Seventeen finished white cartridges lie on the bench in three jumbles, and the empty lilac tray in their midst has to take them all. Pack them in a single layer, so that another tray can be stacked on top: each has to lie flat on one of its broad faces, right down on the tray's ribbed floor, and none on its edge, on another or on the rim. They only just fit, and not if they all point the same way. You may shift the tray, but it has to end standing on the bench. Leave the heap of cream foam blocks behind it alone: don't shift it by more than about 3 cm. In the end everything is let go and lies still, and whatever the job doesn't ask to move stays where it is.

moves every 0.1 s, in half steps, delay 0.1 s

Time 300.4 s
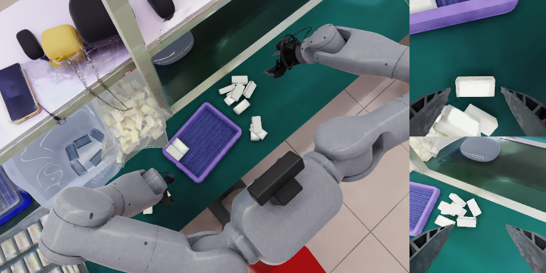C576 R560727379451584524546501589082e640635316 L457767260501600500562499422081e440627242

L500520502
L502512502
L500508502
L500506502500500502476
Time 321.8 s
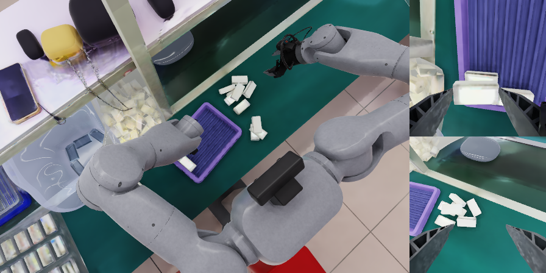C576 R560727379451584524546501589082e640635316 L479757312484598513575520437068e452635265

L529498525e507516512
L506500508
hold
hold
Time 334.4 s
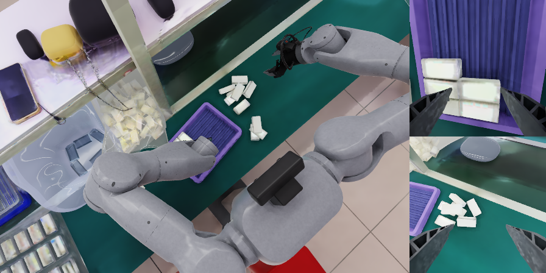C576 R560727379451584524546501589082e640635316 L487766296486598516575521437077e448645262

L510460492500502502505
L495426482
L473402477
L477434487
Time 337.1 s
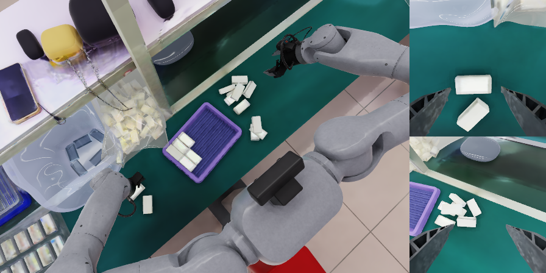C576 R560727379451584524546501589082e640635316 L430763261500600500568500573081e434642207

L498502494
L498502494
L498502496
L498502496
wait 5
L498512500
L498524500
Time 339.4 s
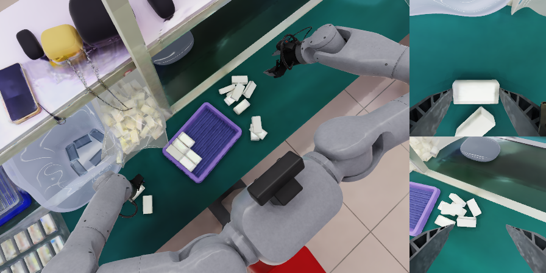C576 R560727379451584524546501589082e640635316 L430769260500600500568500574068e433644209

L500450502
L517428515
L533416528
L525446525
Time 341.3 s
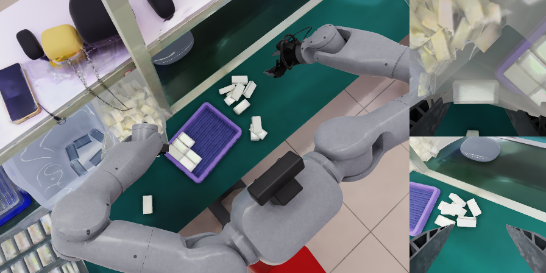C576 R560727379451584524546501589082e640635316 L453755303485599506598516488068e440638246

L642510591496572508490e563522613
L642510573498564506490e565522595
L627508554498554504490e560520575
L600506537500540502490e549516556
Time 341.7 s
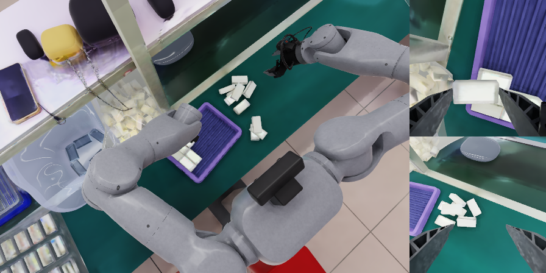C576 R560727379451584524546501589082e640635316 L482756319484598512579520442068e452641266

L561504521500522502490e532510533
L524502509500508502490e515506513
L506500504
hold
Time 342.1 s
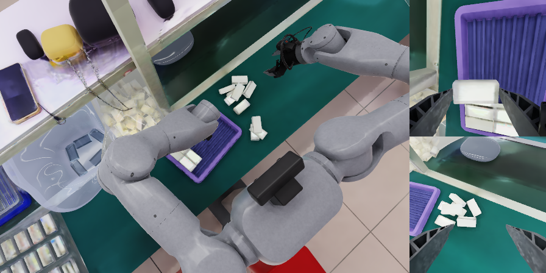C576 R560727379451584524546501589082e640635316 L487757321484598514575521437068e456643270

hold
hold
L504512498504502496490
L506522494508502492490
L501522488506500494490e500492500
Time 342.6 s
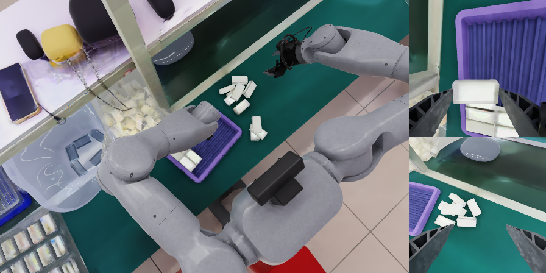C576 R560727379451584524546501589082e640635316 L488758321487598517575521437068e456643270

L500522490e513490511
L496524496
L498530498
L498528500
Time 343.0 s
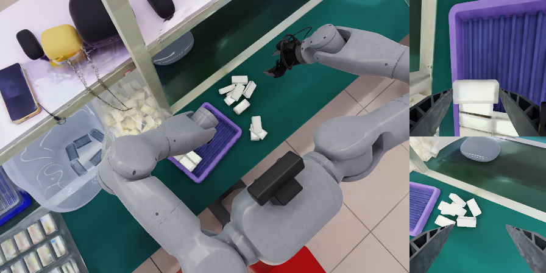C576 R560727379451584524546501589082e640635316 L488763320488597519575521438068e456644271

L496520494
L492516490e506498504
L492510492e506494504
L496502496
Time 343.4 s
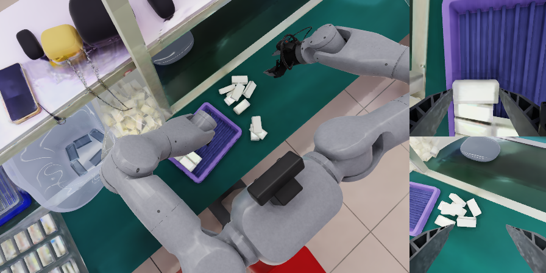C576 R560727379451584524546501589082e640635316 L487767319488598518575521438068e457645272

L500500500500500500514
L500500498500500500509
L500500498500500500505
hold
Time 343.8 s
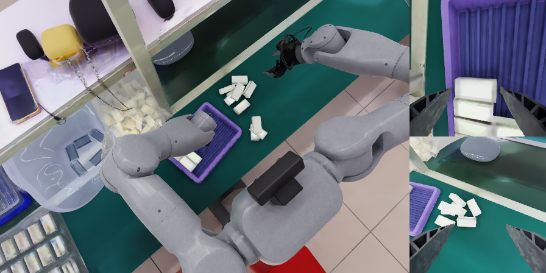C576 R560727379451584524546501589082e640635316 L487767319488598518575521438077e457645272

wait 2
L498500504
L500500508
L493500512
L487500515
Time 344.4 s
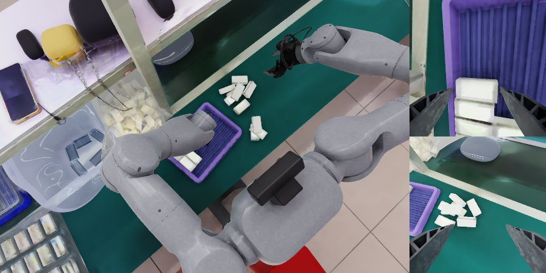C576 R560727379451584524546501589082e640635316 L487767320488598518575521438077e457645272

L488500509
L494500504
L504480498500502500505
L508460494500502500505
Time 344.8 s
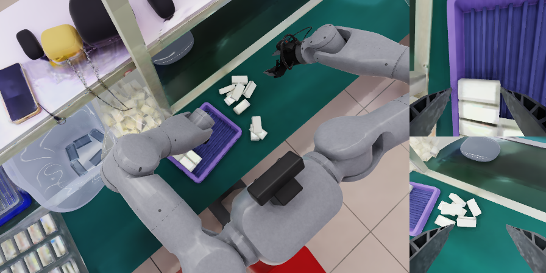C576 R560727379451584524546501589082e640635316 L486766320488598518575521437078e457642271

L495426480
L480402467e480408461
L483432481e491434474
L492476496
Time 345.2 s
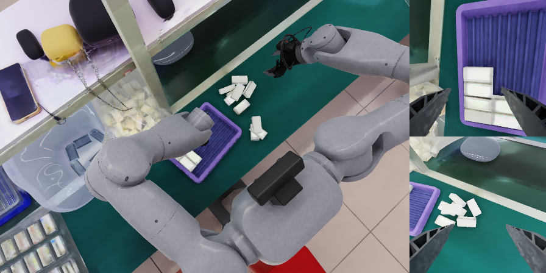C576 R560727379451584524546501589082e640635316 L484751316488597519575521437081e454633267

hold
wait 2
L496500500e500500500
L486502501500500502500e496498496
L470502501504504504500e492496490
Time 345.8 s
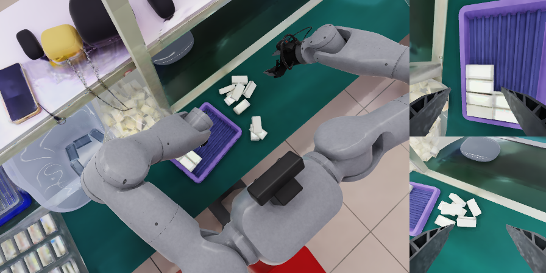C576 R560727379451584524546501589082e640635316 L483751316488598518574521437081e454630266

L456502498506506504500e485494483
L444504493504508506500e481492475
L435504487504510506500e479492471
L431504481504512506500e476488465
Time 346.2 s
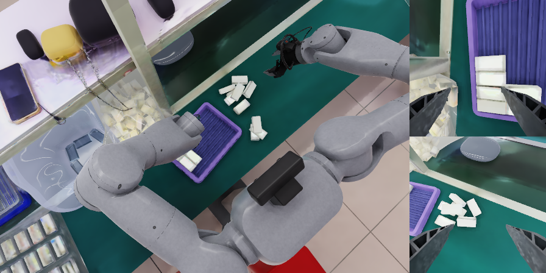C576 R560727379451584524546501589082e640635316 L473752315486596524569527433081e451629261

L427506471502514506500e474488461
L426508461500516506500e474488457
L428510449498518504500e474488451
L433510439496520502500e473488447
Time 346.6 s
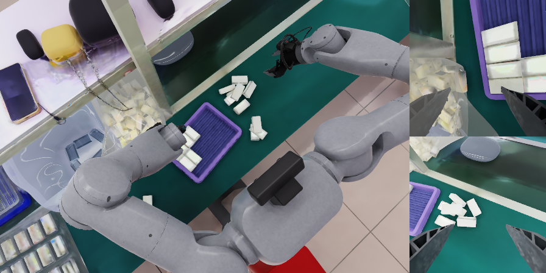C576 R560727379451584524546501589082e640635316 L459753308486595527558530424081e446627253

L437512429494522502500e475490445
L444514419492524502500e477492445
L452516408488524503500e479494443
L461516402486522501500e481496443
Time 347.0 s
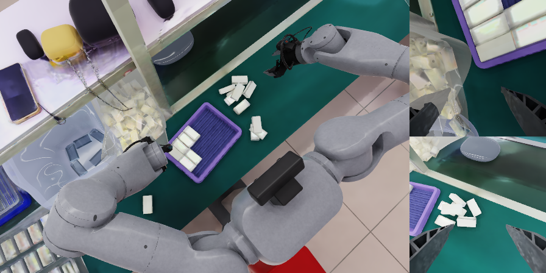C576 R560727379451584524546501589082e640635316 L447757289490597522540525412081e440625241

L469518399486522497500e483496443
L477518395484522497500e485498445
L483516395484522497500e488500449
L491514400484522495500e492500452
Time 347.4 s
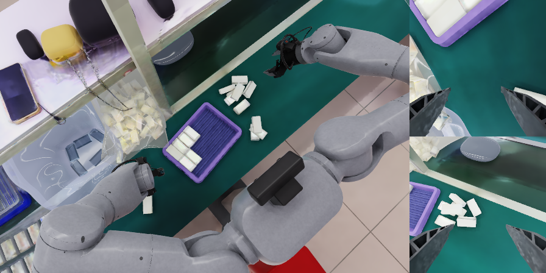C576 R560727379451584524546501589082e640635316 L443760268496599512523513404081e438625230

L494514406484518497500e492502456
L498512418486516497500e494504460
L503510428488514497500e496504466
L501506442490512496500e497502472
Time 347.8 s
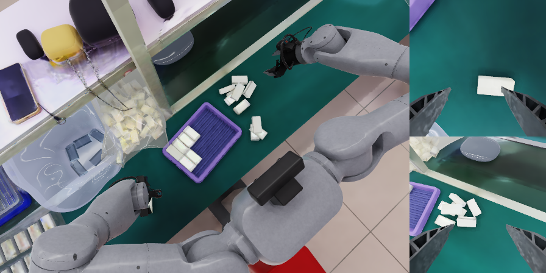C576 R560727379451584524546501589082e640635316 L442763253498600504513504401081e436625224

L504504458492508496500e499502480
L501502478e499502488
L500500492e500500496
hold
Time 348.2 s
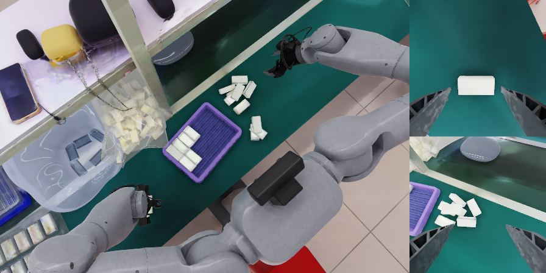C576 R560727379451584524546501589082e640635316 L443763247500600500509500400081e436626220

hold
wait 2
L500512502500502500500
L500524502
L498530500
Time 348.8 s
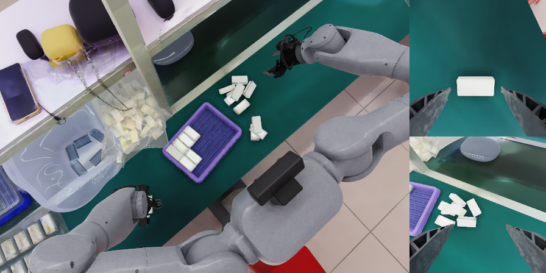C576 R560727379451584524546501589082e640635316 L443765247501600500509500400081e436627221

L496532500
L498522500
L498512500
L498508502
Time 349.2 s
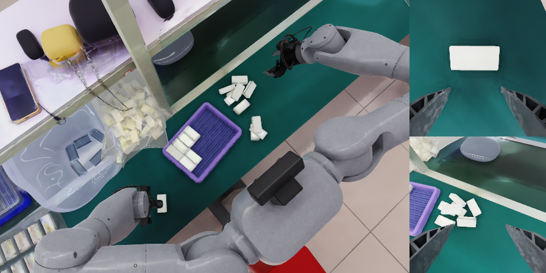C576 R560727379451584524546501589082e640635316 L443770247501600500509500400081e435631223

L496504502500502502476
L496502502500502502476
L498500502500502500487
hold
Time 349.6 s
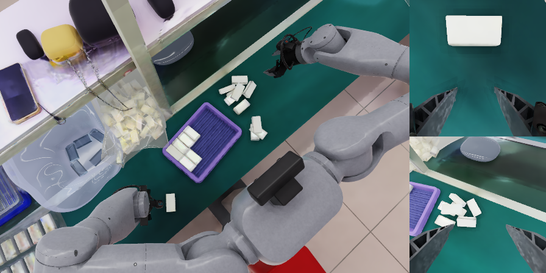C576 R560727379451584524546501589082e640635316 L443770247500600500508500400058e435631223

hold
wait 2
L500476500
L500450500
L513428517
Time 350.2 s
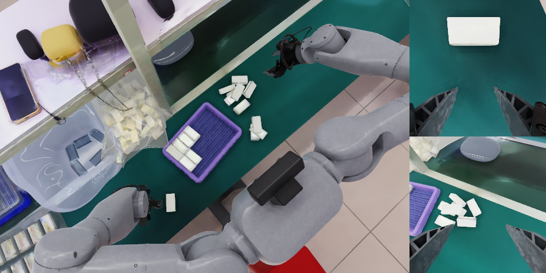C576 R560727379451584524546501589082e640635316 L443765247500600499507499400058e436627222

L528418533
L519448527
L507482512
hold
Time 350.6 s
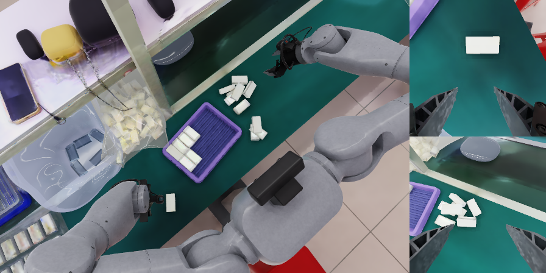C576 R560727379451584524546501589082e640635316 L446755252500600500507500400058e438620221

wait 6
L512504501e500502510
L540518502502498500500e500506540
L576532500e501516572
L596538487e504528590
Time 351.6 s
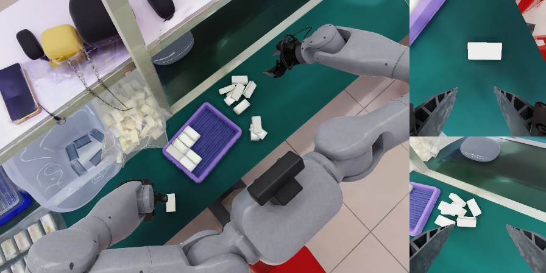C576 R560727379451584524546501589082e640635316 L453758252499600502510502400058e439621227

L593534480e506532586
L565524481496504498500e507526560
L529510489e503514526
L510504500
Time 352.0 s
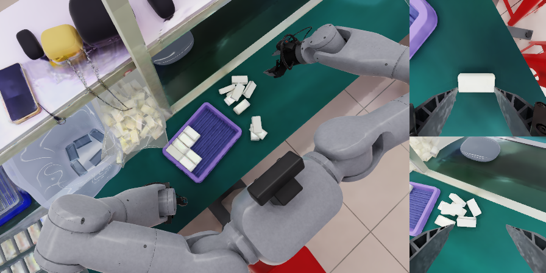C576 R560727379451584524546501589082e640635316 L465763249500600500508500400058e439625239

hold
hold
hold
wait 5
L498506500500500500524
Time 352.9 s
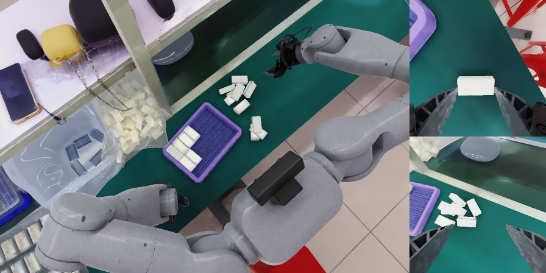C576 R560727379451584524546501589082e640635316 L466763249500600500508500400063e439626240

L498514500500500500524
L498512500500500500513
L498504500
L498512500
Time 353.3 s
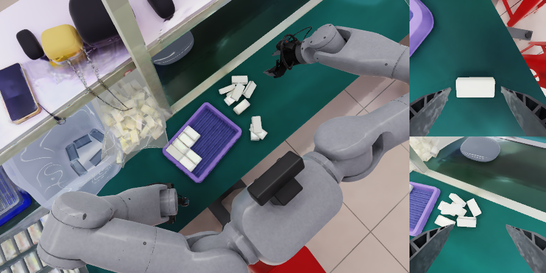C576 R560727379451584524546501589082e640635316 L466765249500600500508500400081e439629240

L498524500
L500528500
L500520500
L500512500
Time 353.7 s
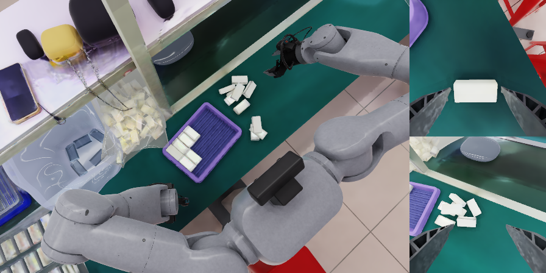C576 R560727379451584524546501589082e640635316 L466770249500600500508500400081e438632241

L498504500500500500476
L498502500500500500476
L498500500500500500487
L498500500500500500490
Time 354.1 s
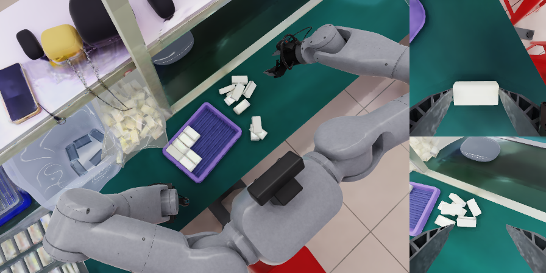C576 R560727379451584524546501589082e640635316 L466770249500600500508500400068e439631241

L498500500500500500490
L498500500500500500490
L498476500
L498450500
L509428520
L518416539
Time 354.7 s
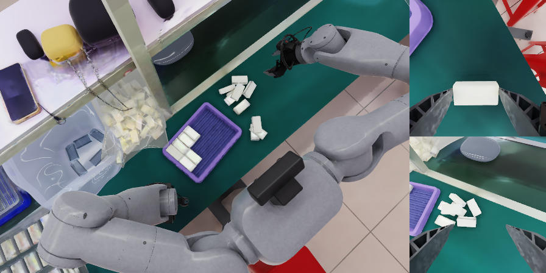C576 R560727379451584524546501589082e640635316 L466762250500600499509499400068e440625240

L514446533
L505482514
L504498498
L504500498
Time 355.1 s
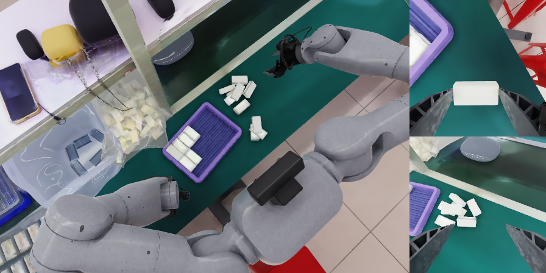C576 R560727379451584524546501589082e640635316 L468755254500600500508500400068e442618238

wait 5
L500500504e500500502
L501500514502496502490e502502508
L499502528506492502490e503504516
L500506544510488504490e505506522
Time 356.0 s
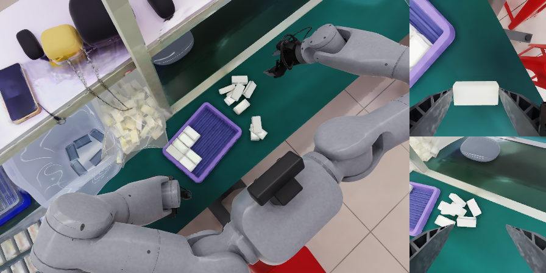C576 R560727379451584524546501589082e640635316 L469755256500600501511501401068e443619240

L501506558510484504490e507510530
L503506568512480503490e510510534
L504506578514478505490e512512537
L510506580512476503490e514516541
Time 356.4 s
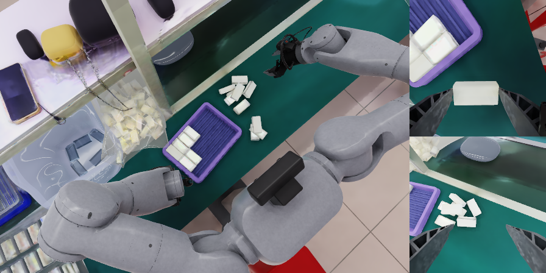C576 R560727379451584524546501589082e640635316 L470756271496599510529511405068e445621248

L516504585514476503490e516518543
L520504585514474505490e518520545
L528504581512474503490e518522545
L534502576510474502490e520524545
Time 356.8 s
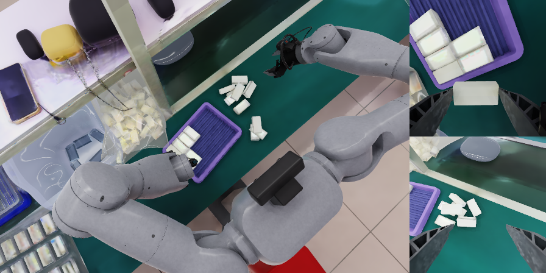C576 R560727379451584524546501589082e640635316 L473757285491598517545519413068e448625255

L537500568510474502490e522524543
L543500560508474502490e524524541
L546502550504476500490e524526539
L550500544502478500490e524526537
